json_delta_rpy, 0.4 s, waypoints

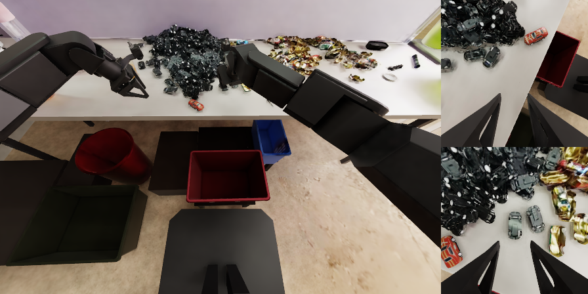R 718 -12 53, 46 19 -87, 38 -92 0, 54. L 629 288 85, 22 -44 -87, -89 -45 0, 45. Base. Camera 217 27 424, 49 -2 -87, 0 -100 2

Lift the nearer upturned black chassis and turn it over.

{"right": {"position": {"x": 18.0, "y": 7.1, "z": -33.8}, "rotation": {"roll": 0.5, "pitch": -0.1, "yaw": -1.0}, "grip": 0.55}, "left": {"position": {"x": 0.0, "y": 0.1, "z": -0.1}, "rotation": {"roll": 0.1, "pitch": 0.0, "yaw": 0.0}}}
